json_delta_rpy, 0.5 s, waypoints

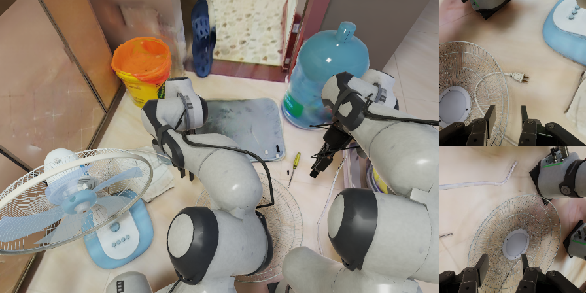R 355 -347 267, -37 42 -83, -68 48 55, 46. L 438 83 202, -49 7 -87, 55 80 -24, 35. Camera 19 33 1080, 51 -8 -86, -16 -99 0

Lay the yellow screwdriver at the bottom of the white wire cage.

{"right": {"position": {"x": 102.2, "y": -13.1, "z": -11.7}, "rotation": {"roll": -3.2, "pitch": -19.2, "yaw": 36.5}}, "left": {"position": {"x": 12.6, "y": 32.9, "z": 81.5}, "rotation": {"roll": -0.3, "pitch": -0.1, "yaw": -1.1}, "grip": 0.39}}
